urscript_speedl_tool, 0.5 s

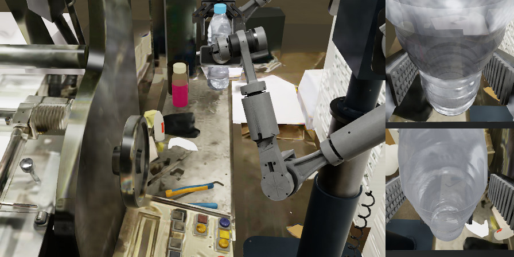R 70 367 1017, -2 59 -81, -100 1 3, 73. L 74 444 1017, 4 48 88, 100 0 -4, 55. Camera 699, 0 55 84, 100 0 0

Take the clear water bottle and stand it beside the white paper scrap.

speedl(in_tool([0.004, 0.002, -0.059, 0.00, 0.01, 0.00]), a=5) # right
rq_move(0) # right
speedl(in_tool([0.001, -0.001, -0.001, 0.00, 0.00, 0.00]), a=5) # left
rq_move(116) # left
